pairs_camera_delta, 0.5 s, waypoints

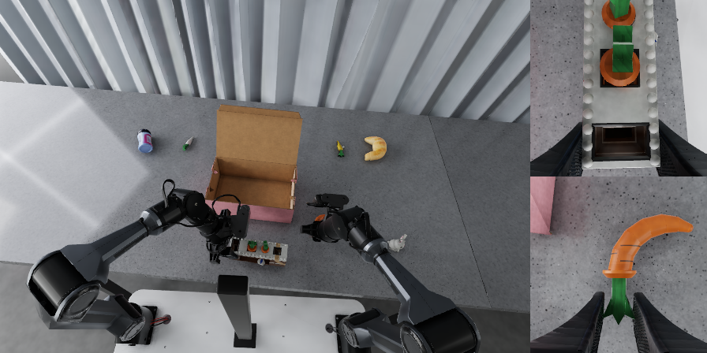R 155 166 843, -16 30 94, 99 9 14, 21. L -84 191 791, 41 58 70, -12 80 -59, 46. Camera 834, 3 -56 -83

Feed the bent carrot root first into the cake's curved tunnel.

R: position x=+0 y=-5 z=-6 rotation rx=+1.1 ry=-0.2 rz=+0.3 grip=-21 | L: position x=+3 y=-10 z=-10 rotation rx=+1.7 ry=+1.1 rz=-1.5 grip=-46
